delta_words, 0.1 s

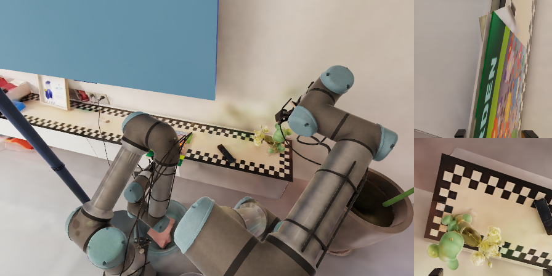R 326 546 617, -2 88 47, -100 0 -5, 87. L -252 918 724, 24 36 90, -2 -92 38, 52. Camera 951, 0 72 70, 100 0 0

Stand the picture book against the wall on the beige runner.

R open 1 L left 7 down 15 away 4 tipaway 12 cw 6 open 1
